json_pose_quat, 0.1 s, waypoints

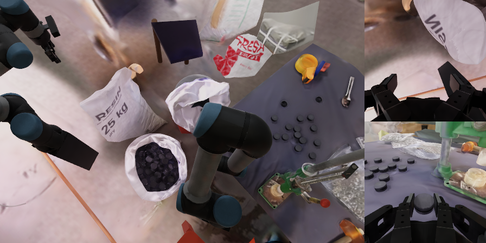R 318 -543 69, 16 -91 -37, -98 -17 1, 31. L 337 480 313, 3 1 -100, -66 -75 -2, 85. Camera -63 -306 1219, 32 13 -94, 38 -93 0
{"right": {"position": [0.318, -0.543, 0.069], "rotation": [0.361, 0.636, -0.531, 0.427], "gripper": 0.031}, "left": {"position": [0.337, 0.480, 0.313], "rotation": [0.007, -0.936, 0.350, -0.011], "gripper": 0.085}}

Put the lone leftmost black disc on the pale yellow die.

{"right": {"position": [0.250, -0.603, 0.083], "rotation": [0.423, 0.539, -0.630, 0.366], "gripper": 0.000}}
